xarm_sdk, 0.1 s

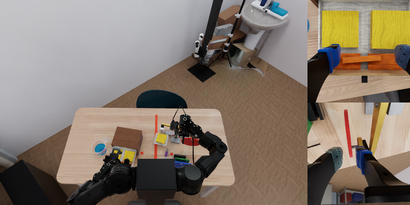R 317 -182 231, 10 -22 -97, 97 -19 14, 21. L 190 220 128, 56 -10 -82, -18 -98 0, 78. Camera -180 -2 1279, 57 1 -82, 1 -100 -1
right.set_servo_cartesian([316.7, -181.6, 230.8, 171.7, 11.1, 77.4])
right.set_gripper_position(187)
left.set_servo_cartesian([190.2, 219.6, 128.4, 179.7, -34.6, -9.9])
left.set_gripper_position(695)

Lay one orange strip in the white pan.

right.set_servo_cartesian([316.8, -181.5, 230.6, 171.7, 11.1, 77.5])
right.set_gripper_position(192)
left.set_servo_cartesian([187.2, 227.3, 128.1, 179.8, -31.7, -9.9])
left.set_gripper_position(696)
